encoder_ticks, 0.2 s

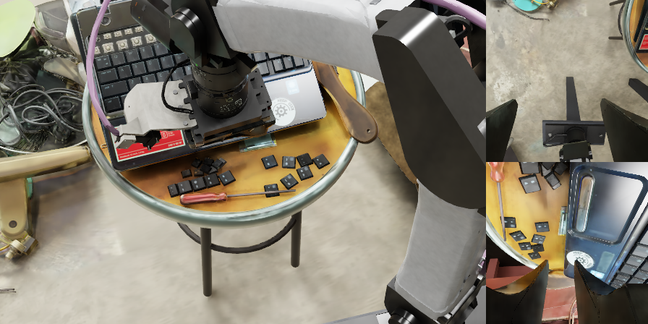R joints 32 99 69 -55 5 -63, 285 -105 78, 12 -3 -99, 99 9 11, 26. L joints 12 86 110 -87 5 9, 277 280 317, 47 2 -88, 3 -100 0, 87. Camera -120 4 713, 48 -12 -87, -23 -97 0
2416,3178,2836,1418,2108,1330,26,2184,3025,3305,1062,2102,2151,87

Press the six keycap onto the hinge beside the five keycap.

2407,3139,2762,1452,2068,1308,24,2184,3025,3305,1062,2102,2151,87
